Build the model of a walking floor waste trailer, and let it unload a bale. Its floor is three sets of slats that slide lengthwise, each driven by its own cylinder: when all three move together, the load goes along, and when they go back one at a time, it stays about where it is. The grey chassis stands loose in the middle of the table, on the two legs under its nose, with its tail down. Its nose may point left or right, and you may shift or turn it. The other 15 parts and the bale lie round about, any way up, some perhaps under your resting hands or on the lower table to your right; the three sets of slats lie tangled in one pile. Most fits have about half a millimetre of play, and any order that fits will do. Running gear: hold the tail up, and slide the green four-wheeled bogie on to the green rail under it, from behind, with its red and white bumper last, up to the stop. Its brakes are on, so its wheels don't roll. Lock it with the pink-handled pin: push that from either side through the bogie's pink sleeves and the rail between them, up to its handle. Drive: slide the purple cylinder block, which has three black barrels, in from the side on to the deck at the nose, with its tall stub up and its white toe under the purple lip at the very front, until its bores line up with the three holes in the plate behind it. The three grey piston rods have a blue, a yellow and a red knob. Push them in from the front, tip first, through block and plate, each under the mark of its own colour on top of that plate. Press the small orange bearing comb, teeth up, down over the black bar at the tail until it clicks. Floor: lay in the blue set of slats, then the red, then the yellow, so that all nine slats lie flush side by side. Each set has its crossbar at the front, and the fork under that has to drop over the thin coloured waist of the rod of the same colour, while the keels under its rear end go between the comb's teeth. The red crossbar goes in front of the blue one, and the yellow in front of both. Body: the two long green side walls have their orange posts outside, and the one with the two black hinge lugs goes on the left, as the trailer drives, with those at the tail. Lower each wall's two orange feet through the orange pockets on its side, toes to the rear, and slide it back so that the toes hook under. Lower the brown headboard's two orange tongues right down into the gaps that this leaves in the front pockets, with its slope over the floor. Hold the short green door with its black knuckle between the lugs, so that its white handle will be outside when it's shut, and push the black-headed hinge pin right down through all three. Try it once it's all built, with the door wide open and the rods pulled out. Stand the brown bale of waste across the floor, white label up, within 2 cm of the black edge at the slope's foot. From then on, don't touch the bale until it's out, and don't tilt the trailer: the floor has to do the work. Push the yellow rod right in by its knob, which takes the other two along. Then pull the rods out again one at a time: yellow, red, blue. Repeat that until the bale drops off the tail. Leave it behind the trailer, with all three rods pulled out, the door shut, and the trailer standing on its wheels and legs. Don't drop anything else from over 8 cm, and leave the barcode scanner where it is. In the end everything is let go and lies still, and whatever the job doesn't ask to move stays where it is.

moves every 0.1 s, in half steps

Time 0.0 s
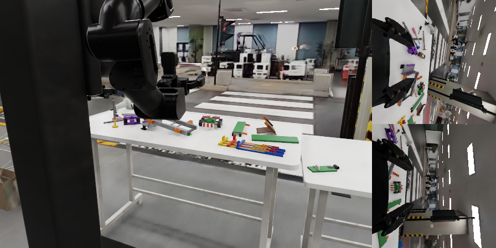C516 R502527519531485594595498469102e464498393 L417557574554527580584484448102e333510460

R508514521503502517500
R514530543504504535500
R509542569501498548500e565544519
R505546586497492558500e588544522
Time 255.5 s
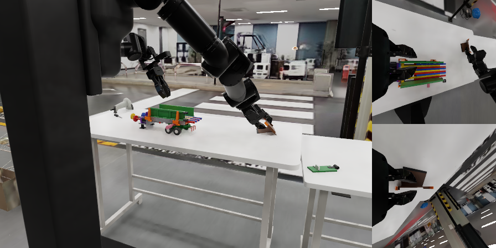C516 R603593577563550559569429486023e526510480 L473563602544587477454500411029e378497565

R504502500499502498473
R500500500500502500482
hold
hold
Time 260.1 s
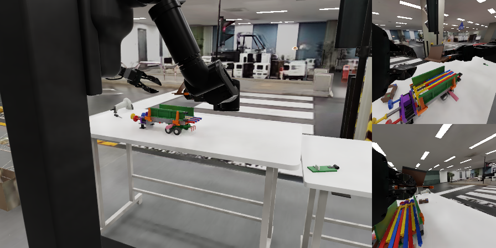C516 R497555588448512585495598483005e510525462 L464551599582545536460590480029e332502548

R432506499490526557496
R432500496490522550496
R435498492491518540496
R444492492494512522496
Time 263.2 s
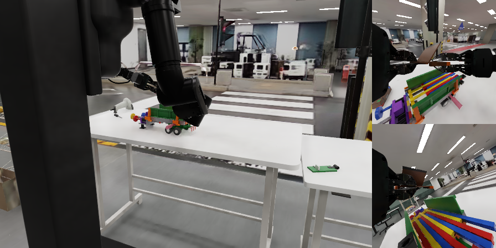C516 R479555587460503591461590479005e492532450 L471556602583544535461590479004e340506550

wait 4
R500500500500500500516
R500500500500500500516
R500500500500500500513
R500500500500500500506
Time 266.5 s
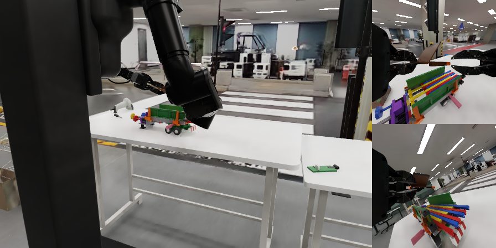C516 R486554571460503591460590480019e500527436 L471555602582545534460589479004e340505551

L466458490508502509496
L466440497522508524496
L474440495533514539496
L485442502538514545496
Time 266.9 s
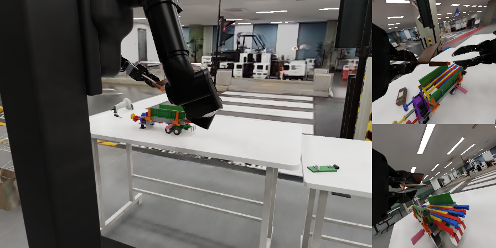C516 R486554571460503591461590480019e500527436 L463546602573556539440580497004e335498553

L489454502539514546496
L494468501538516547496
L495478503538516547496
L496494505538516547496
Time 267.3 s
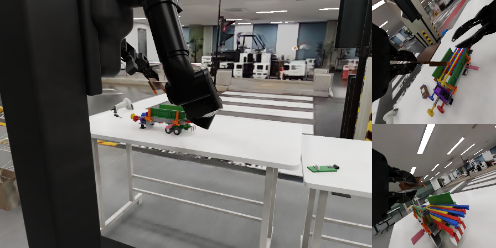C516 R486554571460503591461590480019e500527436 L461540603556566549418552524004e340493560

L496504505538516547496
L495522508538516547496e546502519
L495534510537514546496e549510515
L492556507531512540496
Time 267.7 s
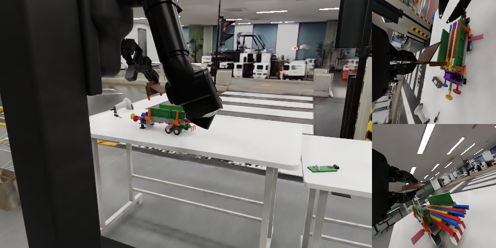C516 R486554571460503591461590480019e500527436 L460544605540567563411514542004e349493563

L493566504525510534496
L491568501512504521496
L497558499501500506496
L496534500
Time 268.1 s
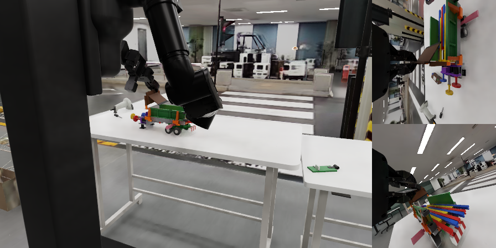C516 R486554571460503591461590480019e500527436 L459555606535566567411500546004e353496564

L497516499
hold
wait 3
L502504499
L502508499
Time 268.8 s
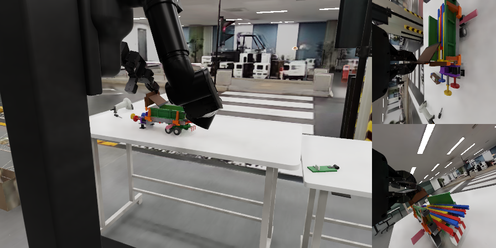C516 R486554571460503591461590480019e500527436 L459556606535566567411501546004e353496563

L500508500
L500510500
L500508500
L501508497
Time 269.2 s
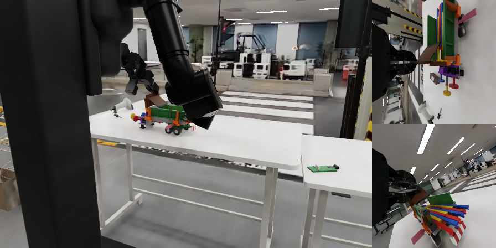C516 R486554571460503591461590480019e500527436 L459558606534566567411500546004e354497563

L498506497
L497504495
L497502495
L499500494
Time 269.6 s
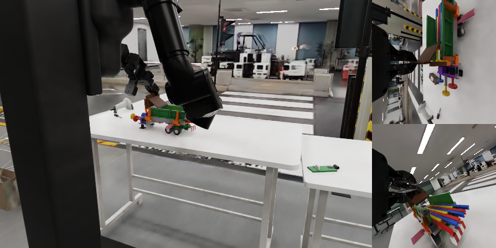C516 R486554571460503591461590480019e500527436 L459559605535566567411501546004e353497563

L498504497
L498508497
L499510498
L498512501
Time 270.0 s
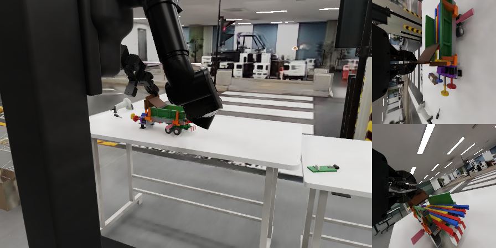C516 R486554571460503591461590480019e500527436 L459560604535566567411501546004e353498562

L501512502498502501496
L504512502495500503496
L505510501493500504496
L507506503495500503496
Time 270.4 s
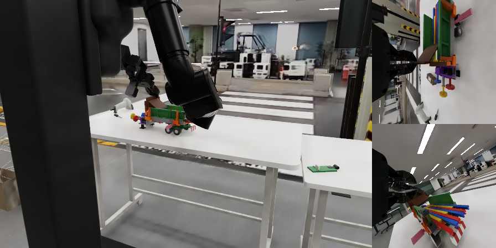C516 R486554571460503591461590480019e500527436 L460562605533569565411500546004e355498563

L507508503495500503496
L508508505495500503496
L505502504
L502498503
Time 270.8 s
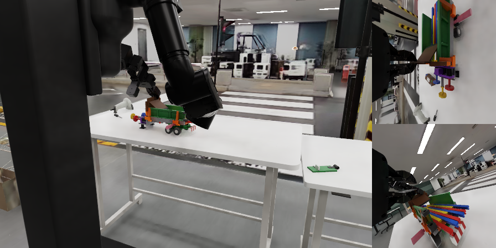C516 R486554571460503591461590480019e500527436 L461564605532571563411500546004e357498563

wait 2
L501502502
L501504502
L500506500
L500508500
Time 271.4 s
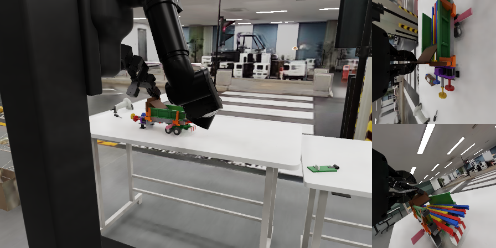C516 R486554571460503591461590480019e500527436 L461564605532571563411500546004e357498563

L500510500
L500510500
L500510500
L501510497
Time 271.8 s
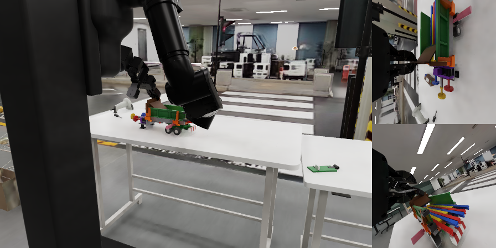C516 R486554571460503591461590480019e500527436 L461566606532571563411500546004e357499563

L501512497
L500514500
L500516500
L500516500
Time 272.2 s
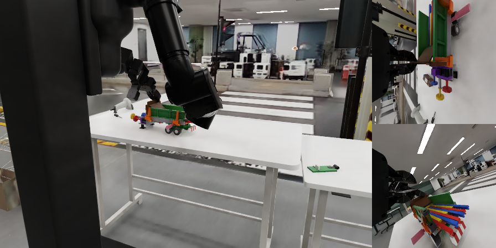C516 R486554571460503591461590480019e500527436 L461569605532571563411500546004e358499562

L500512500
L500508500
L500508500
L500508500
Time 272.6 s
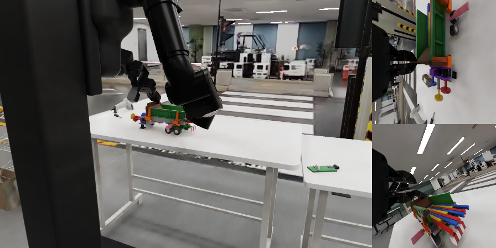C516 R486554571460503591461590480019e500527436 L461570605532571563411500546004e358500562

L500508500
L500508500
L500508500
L500500500
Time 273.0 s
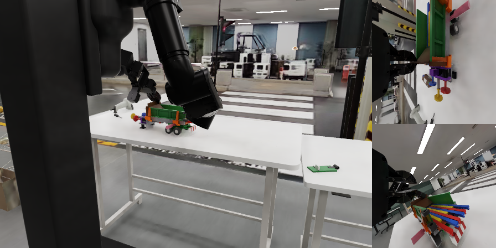C516 R486554571460503591461590480019e500527436 L461570606533571563411500546004e358500562

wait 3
L500502500500500500521
L500502500500500500521
L500502500500500500518
L500500500500500500508
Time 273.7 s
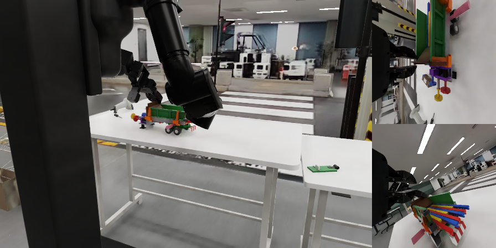C516 R486554571460503591461590480019e500527436 L461570606532571563411500546023e358500562

hold
hold
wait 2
R521504480 L493478485
R541510464 L485454472
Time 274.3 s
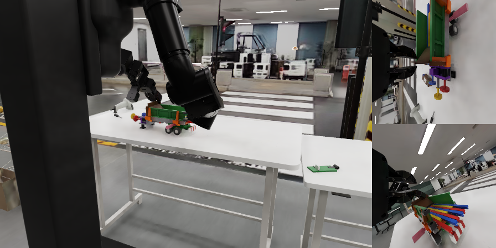C516 R488554569459503591461590480019e502526435 L460568604532571563411500545025e356499562

R570526449484498489500 L465438488499494498500
R580534443472496480500 L446432511499488498500
R592530443468496475500 L429452545501476497500
R590532444465496472500 L423472562501466497500
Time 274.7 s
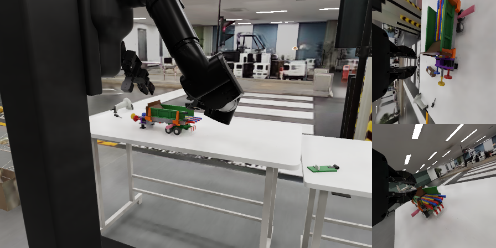C516 R504562557459527587474588461019e512518427 L448558608525571566406501534025e349495562

R593532445464498470500 L416500569499462498511
R593528445466500471500 L415510572500462500511
R593530445468502470507 L410522572501464502517
R594528446470502469507 L414528570500464500512e488518484
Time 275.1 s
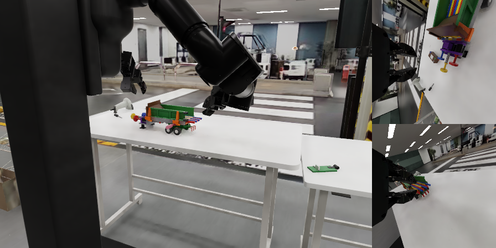C516 R523569546467555577492579440022e521509422 L432560622508571570400502509039e345496560

R594528446472502468509 L413536569503464501516e494522483
R597526444473504470506 L413540566503466501511
R595526445473504470507 L416546562504468502514
R595528445474506469505 L416548562504468502509
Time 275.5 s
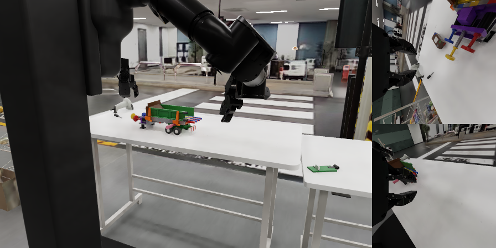C516 R542575534484575564507566425030e526501419 L415569635490569571401501485054e345499558

R596526447474506469506 L420556557505470504509
R595526445475506470505 L420558557507470503505
R599524448477508469506 L424562552505472504500
R597526444477510469505 L425564550505474504500
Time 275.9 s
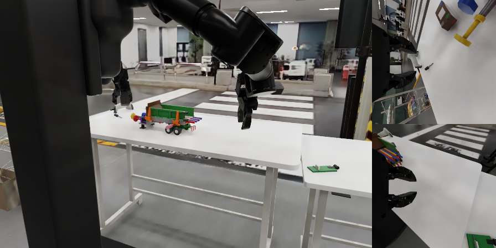C516 R562580523505586550516549414036e529497418 L400580646475566571406501467060e351504557

R595526445479508468505 L440560543505482504500
R596526447479508468500 L447556536503486505500
R595528445479510468505 L462546530502492503500
R592528447482510469500 L472540526
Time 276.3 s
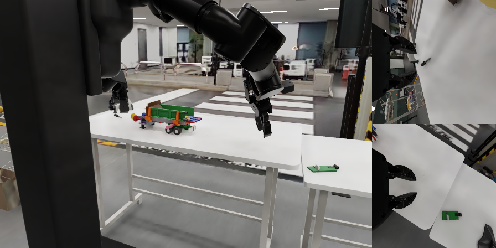C516 R582585512528589536520531407041e530496419 L392591653469564570408500460061e358508556

R591528446482512469500 L481522516
R593530445482512469500 L490508503
R592530447482512469500
R592532447483512468500
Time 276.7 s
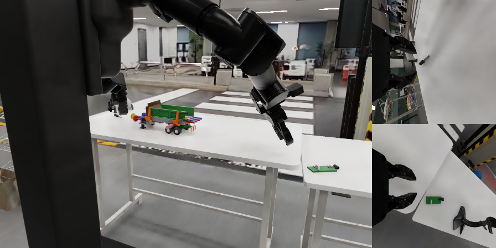C516 R602590501551583521518514403042e531498422 L390593655468564570409499459061e360509556

R589534449483512468500
R584538450484512470500
R571536460488510477500
R562534467491508482500
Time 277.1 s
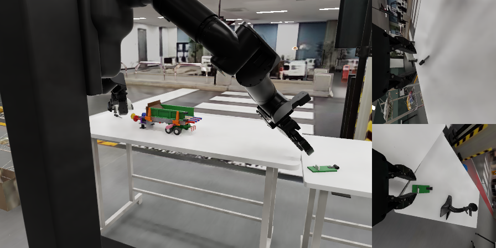C516 R619597491568573509512501401042e530504429 L390593655468564570409499459061e360509556

R550532479497506490500
R538532486
R522518494
R506506499
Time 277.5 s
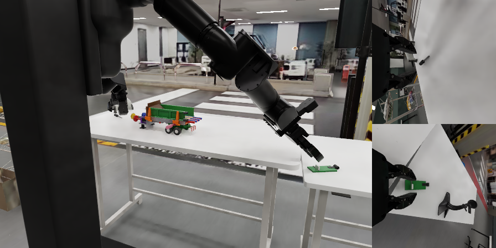C516 R626601488570571507510500400043e530508435 L390593655468564570409500459061e360509556

R498502504
R497502502
R497504502
R497502502
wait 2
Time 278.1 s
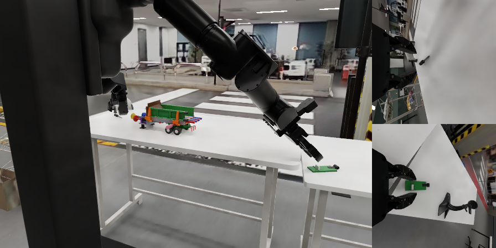C516 R625602489570571507510500401043e529508436 L390593655468564570409500459061e360509556

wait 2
R504518500
R510534501
R514542501
R523538503
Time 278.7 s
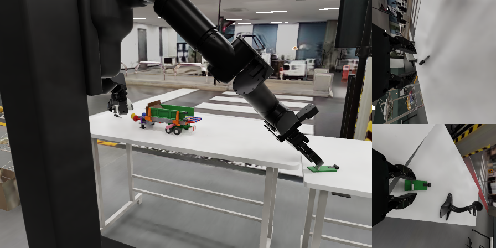C516 R628608489570571508511500401043e529511441 L391593655468564570409500459061e360509556

R520526502
R513516502
R507506500499502498460
R503502501499500498460
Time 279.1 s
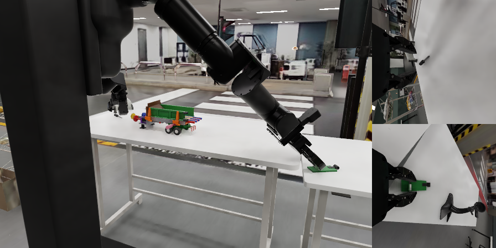C516 R630610489570571507510500400034e529512447 L391593655468564570409500459061e360509556

R499502498500500500466
R497504499500500500479
R497504499500500500479
R496504498500500500479
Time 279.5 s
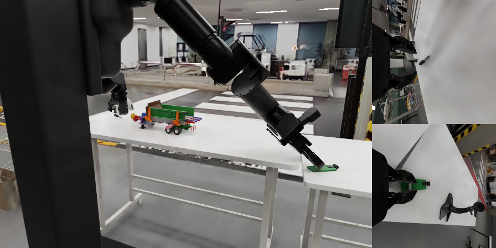C516 R630610489571570507510500400022e529512447 L391593655468564570409500459061e360509556

R496498498
R497492499
R500472500
R503454501
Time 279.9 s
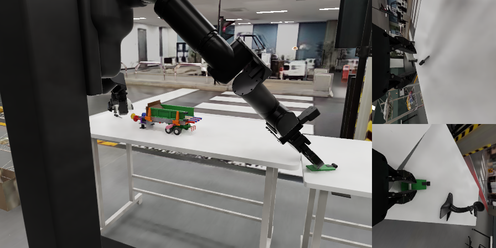C516 R629608489570571507510500400022e529511444 L391593655468564570409500459061e360509556

R507444503
R504446502
R504466502
R504484502
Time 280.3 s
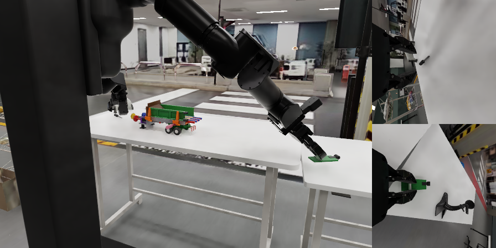C516 R630600489571570507510500400022e531507437 L391593655468564570409500459061e360509556

hold
hold
R503496501
R503496501
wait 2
L498516508
L497530514500498500500
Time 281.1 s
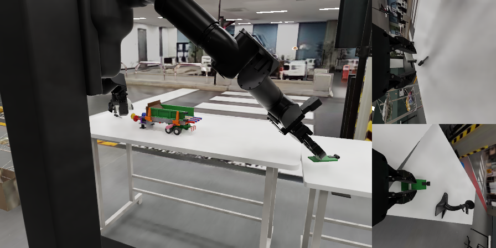C516 R630600489571570507510500400022e531507437 L391595655469565570409500459061e362509556

L487536522
L481534527
L480522521
L483512515
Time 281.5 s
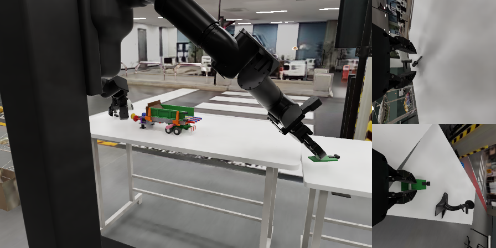C516 R630600489571570507510500400022e531507437 L390601659468565569409500459061e371511555

L489504509500498500460
L494500506500498500460
L496498505500500500460
L498498504502500499465
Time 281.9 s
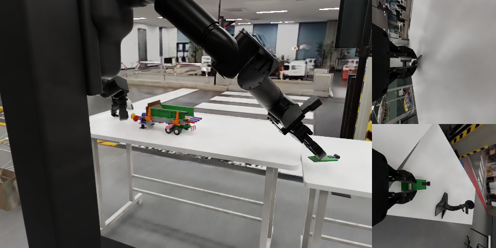C516 R630600489571570507510500400022e531507437 L389602659468565569409500458021e373511555

L498496504503500501476
L498498501501500502482
L498500501500500500482
L498500501500500500482
L498492501
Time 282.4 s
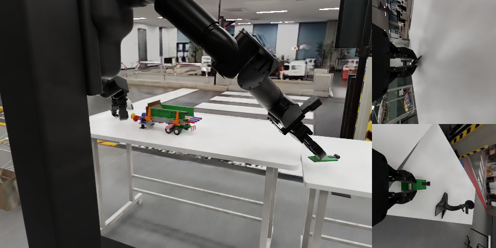C516 R630600489571570507510500400022e531507437 L389601660468564569409500458018e372510556

L498486501
L500470500
L504458500
L505450501
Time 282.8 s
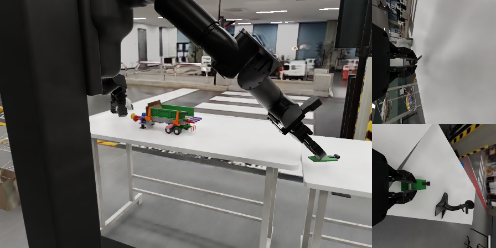C516 R630600489571570507510500400022e531507437 L387595659467564569410499457018e366509557

L510450501
L508468502
L508488502
L504498500
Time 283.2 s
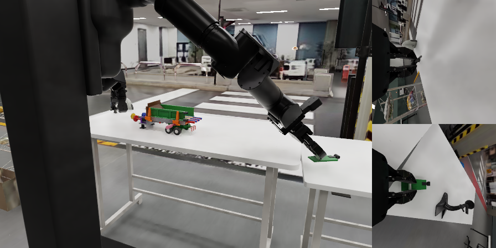C516 R630600489571570507510500400022e531507437 L388590660468564569409500458018e361507558

hold
hold
R479484508499498498490 L500484481
R459468517497494495490 L498470462502500503490
R431462532492476479490 L498482431503500505490
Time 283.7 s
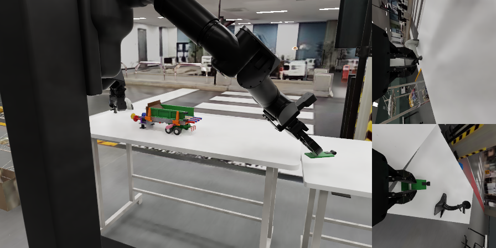C516 R625594491574567508513498401022e530505432 L387586655465563570410498457018e355506556

R413466538487462463490 L505502406502502503490
R392480537484456461490 L504520390501502502490
R387484537484456461490 L499520389
R390486538483456459490 L501526392498498497490
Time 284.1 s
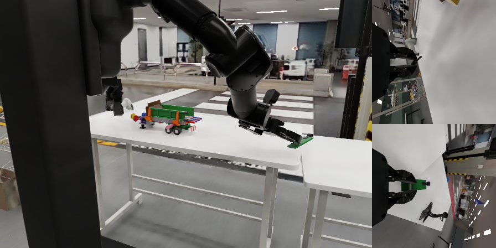C516 R607587499586543526538479410022e526505423 L387588635464561571410498456018e346509551

R391488535483456459490 L499530398499498494490
R391488535483456459490 L500534414499498494490
R392488537483458459490 L494540424495498496490
R393488536483458459490 L497540453
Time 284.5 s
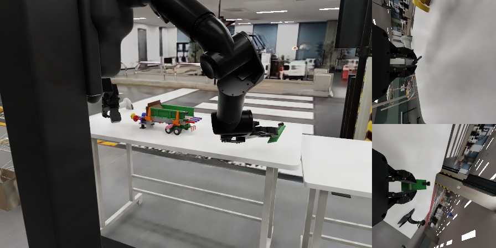C516 R586582508585520550553454429022e522506421 L386594619465563569411501455018e343512545

R396488537483458459490 L499544471
R397486538482456457490 L498528489
R397486538483456456490 L495512496
R399486537483458456490e493504497
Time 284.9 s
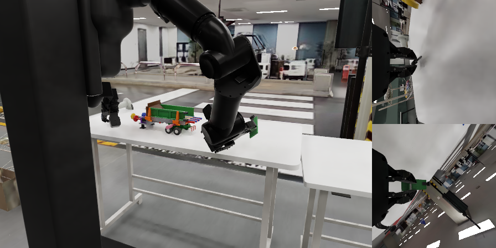C516 R567578515571504570554432450022e522507421 L386599617465564569411500455018e344514543

R399488537483458456490e496500498
R399486537483458456490
R400488539483458456490
R399486542483458456490
